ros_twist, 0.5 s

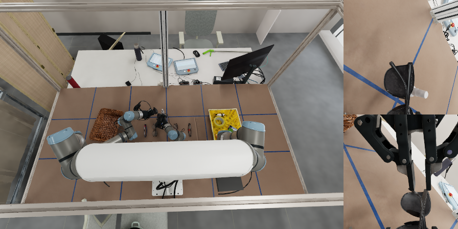R 554 66 105, 80 40 -44, 60 -52 61, 58. L 567 117 157, 41 -58 -70, 40 -58 71, 18. Camera -163 -16 1585, 45 -3 -89, -4 -100 1

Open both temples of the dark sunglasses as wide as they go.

right_twist: {linear: {x: 0.001, y: 0.001, z: 0.002}, angular: {x: 0.01, y: 0.00, z: 0.00}}
right_gripper: {position: 0.017}
left_twist: {linear: {x: 0.025, y: -0.037, z: -0.047}, angular: {x: 0.00, y: 0.00, z: 0.00}}
left_gripper: {position: 0.016}
